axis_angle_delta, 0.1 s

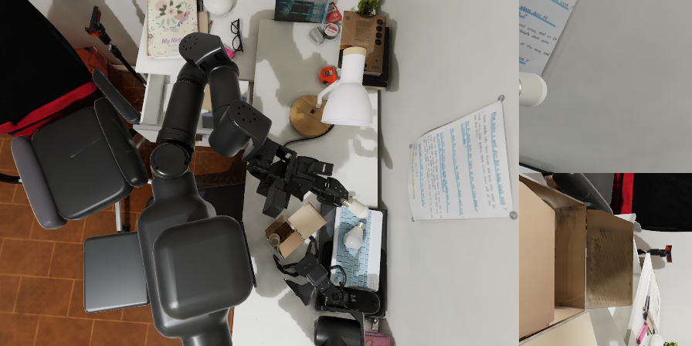R 236 -31 46, -39 86 -31, 91 41 0, 104. L 378 45 264, 73 -65 -19, -46 -27 -85, 24. Camera 173 37 916, 5 18 -98, 96 -26 0

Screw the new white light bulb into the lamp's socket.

right position: 1.4 -2.9 1.7; rotation: -0.12 -0.13 -0.98 0.2; gripper: 10.4
left position: 0.0 0.0 0.0; gripper: 0.0
